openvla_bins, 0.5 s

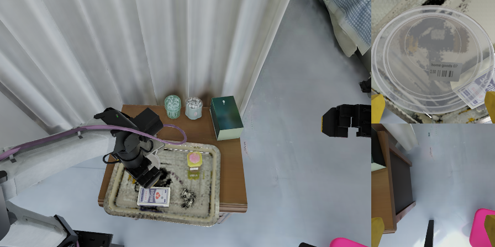R 370 10 468, 4 10 99, 99 10 -5, 94. L -146 142 648, -1 54 84, 75 56 -35, 94. Camera 697, 0 -53 -85

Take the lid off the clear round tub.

128 128 128 128 128 128 255 128 128 129 128 128 128 255
